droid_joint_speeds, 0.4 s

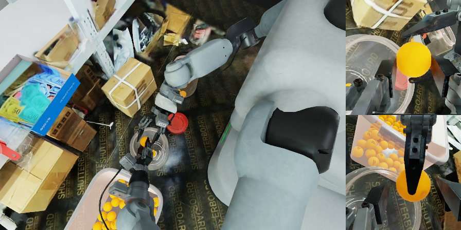R joints -35 73 -37 96 -19 -6 -40, 314 256 279, 3 85 -53, 76 33 57, 61. L joints 95 -5 -7 -99 -92 -4 42, 314 257 279, 45 -79 -42, -41 -60 69, 37. Camera 114 382 1009, 20 -36 -91, -87 -49 0

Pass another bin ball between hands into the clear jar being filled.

[0.01, 0.01, -0.01, -0.02, 0.00, 0.02, 0.00, 0.69, 0.00, 0.00, 0.00, 0.00, 0.00, 0.00, 0.00, 0.69]
